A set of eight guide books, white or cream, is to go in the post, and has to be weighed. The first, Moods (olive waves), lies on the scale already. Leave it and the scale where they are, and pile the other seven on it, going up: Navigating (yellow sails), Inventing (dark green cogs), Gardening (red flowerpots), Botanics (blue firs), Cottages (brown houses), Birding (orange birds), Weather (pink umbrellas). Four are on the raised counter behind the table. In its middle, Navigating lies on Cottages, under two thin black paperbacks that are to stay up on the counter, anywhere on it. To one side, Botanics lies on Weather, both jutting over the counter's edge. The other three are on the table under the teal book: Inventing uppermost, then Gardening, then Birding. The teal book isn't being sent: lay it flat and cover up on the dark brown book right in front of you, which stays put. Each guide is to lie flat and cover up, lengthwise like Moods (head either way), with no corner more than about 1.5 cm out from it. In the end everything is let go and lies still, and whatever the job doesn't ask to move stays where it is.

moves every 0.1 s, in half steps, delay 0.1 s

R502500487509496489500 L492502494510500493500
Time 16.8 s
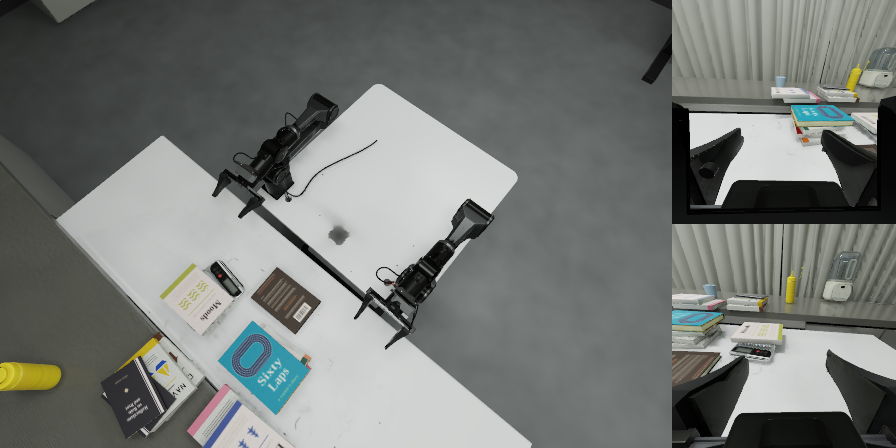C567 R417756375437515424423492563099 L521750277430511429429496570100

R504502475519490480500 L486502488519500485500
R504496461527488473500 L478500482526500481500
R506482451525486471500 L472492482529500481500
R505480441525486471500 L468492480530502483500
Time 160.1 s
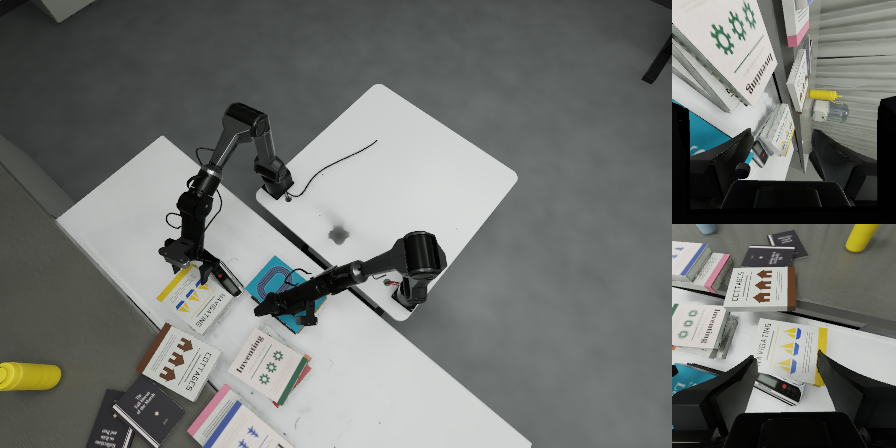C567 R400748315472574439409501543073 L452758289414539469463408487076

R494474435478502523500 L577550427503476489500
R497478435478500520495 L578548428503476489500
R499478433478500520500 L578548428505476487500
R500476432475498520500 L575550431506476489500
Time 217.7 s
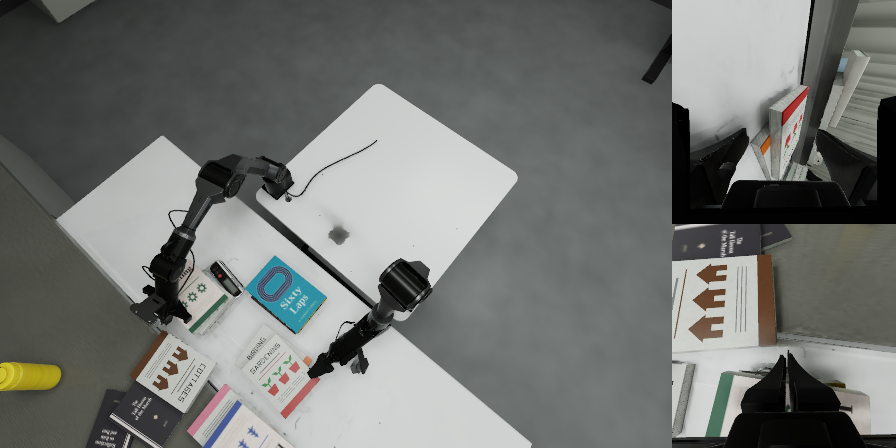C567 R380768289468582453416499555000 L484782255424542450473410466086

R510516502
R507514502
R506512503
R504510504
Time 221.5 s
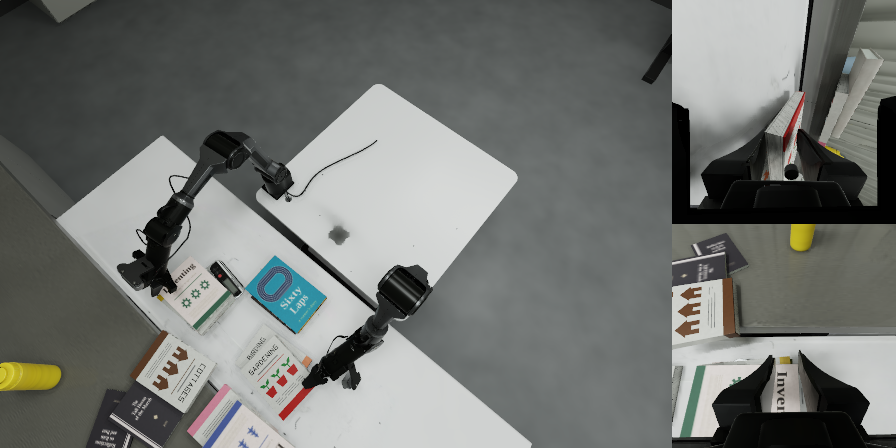C567 R369753312454575453427498568032 L479782247424545453470412464027

R450404552476506524511 L491454490494500505474
R468412557485494519515 L489458491494500503476
R484418556489482515510 L490464493494502503477
R499426558493472510515 L492456494493502504477
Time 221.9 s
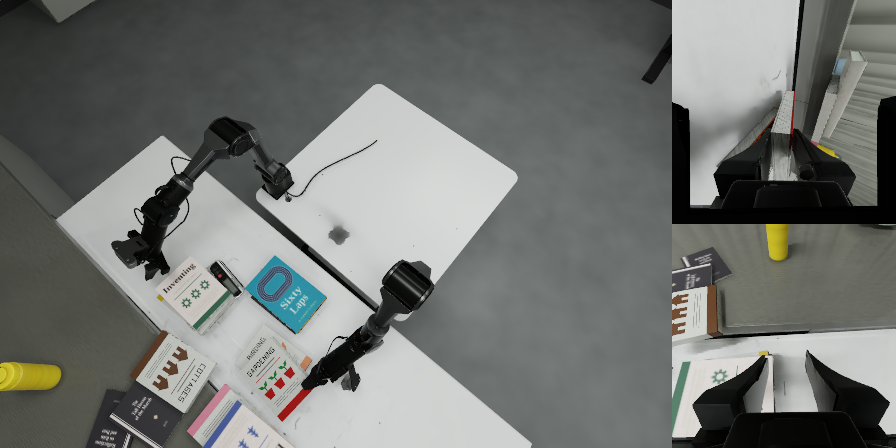C567 R366748324453574452427497568051 L478778246424544452471411464023

R509434560493466507511 L492444494494502505478
R509440551488468508515 L491418508487500507490
R507446543487470509511 L492398518483498508490
R503450536484474509506 L492386524480498510490
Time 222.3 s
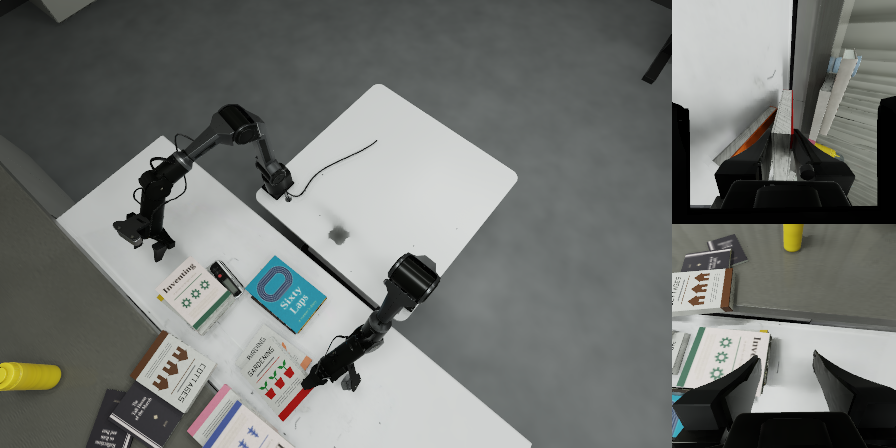C567 R370744335466576445415501553070 L478772247425544451469411467022

R505450544478474512511 L486388532476494509490
R509452554473472512510 L477390537473492512490
R513450559465472516515 L470392541473492512490
R515450557460474518510 L470394538475492512490
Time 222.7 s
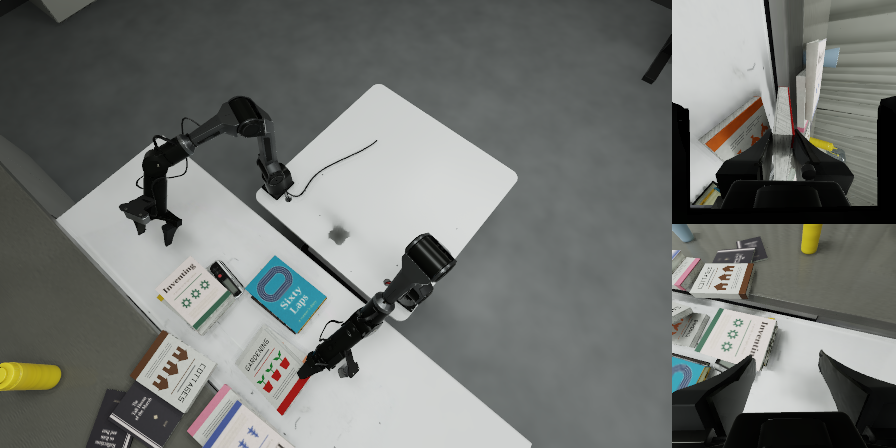C567 R374742347476571434408504538085 L476761255427541446466409477022

R513450553454480524514 L470394536484492512490
R512448549449486528509 L467390535489494515490
R502454526459492521505 L464390538498496515490
R494458503473496514500 L464392541502500514490
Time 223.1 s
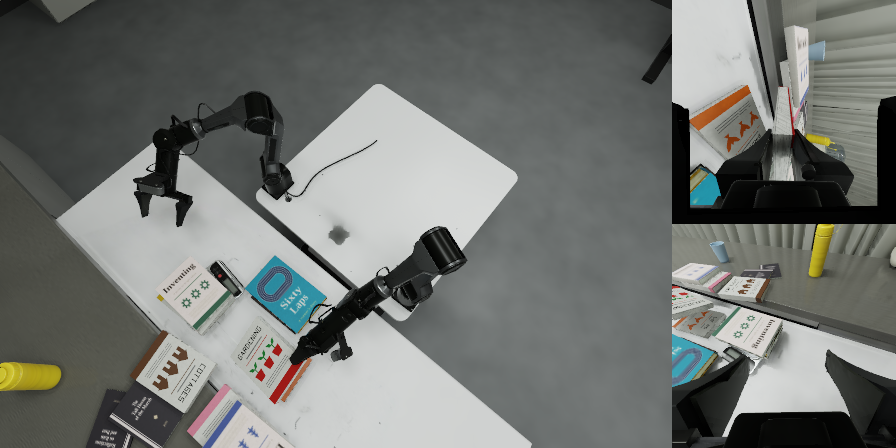C567 R377739358475554420404499529098 L471752262427540444466408479022

R488464490481500506500 L453406546504502516490
R488468487486502502500 L441420551504504516490
R489472488486502499500 L435432554504504516490
R489472488486502499500 L430446551499502514490
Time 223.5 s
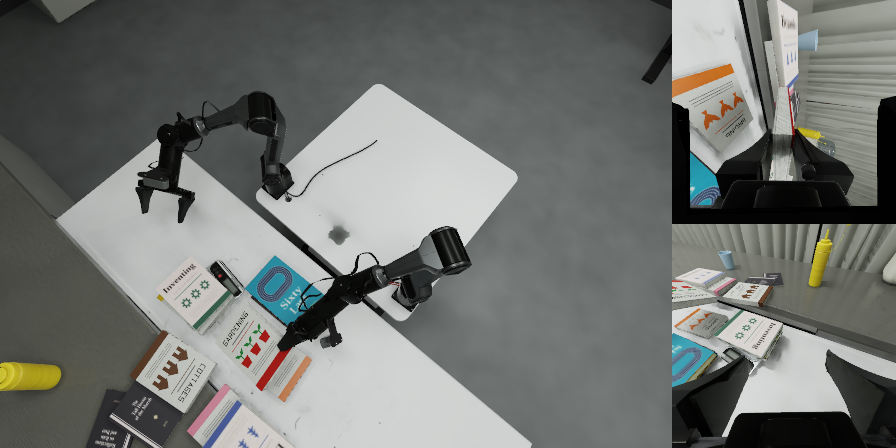C567 R377737358475552418404498528098 L463743270425538446470408475022

R488474490487502501500 L424456551498500513490
R489480491490502501500 L420462552497500514490
R492488494 L417460555497502514490
R494496497 L416458556495504515490
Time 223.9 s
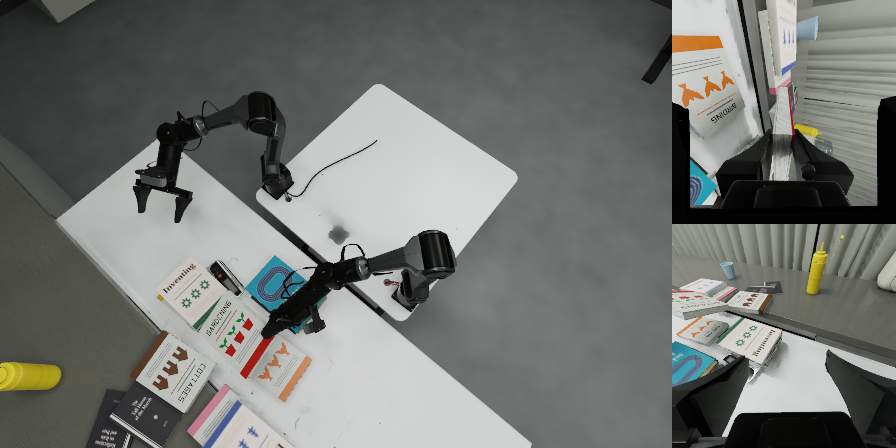C567 R376734356474547416404499529098 L452743277426538444472407474022

L416454556496504517490
L415452559495504518490
L415448559496504520490
L417446557496506520490
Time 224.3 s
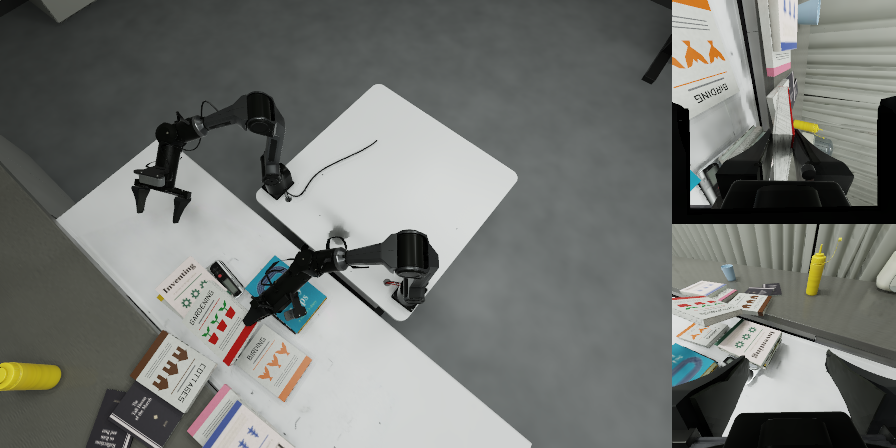C567 R376734356474547416404500529098 L440744285427536442474407474022

L417442557495506521490
L418438559494506520490
L418434559494506520490
L421440559494506520490
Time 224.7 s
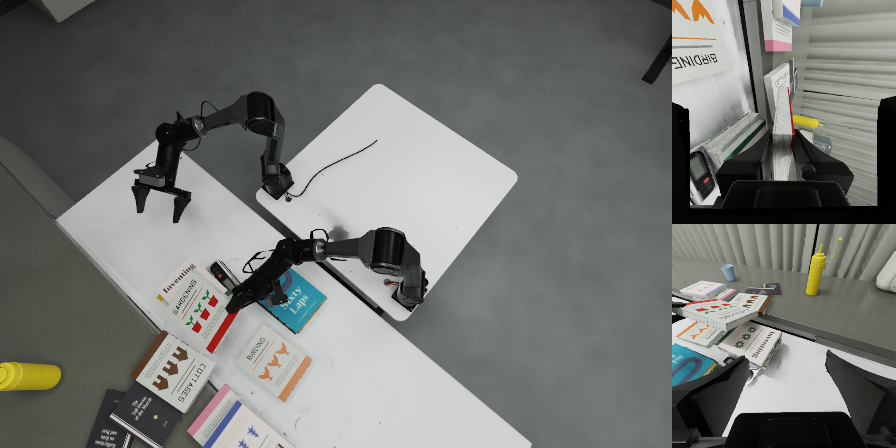C567 R376734356474547416404500529098 L427745293427535441477407473022

L423446558495506521490
L430448554495508521490
L449440539494508520490
L465446527494510520490
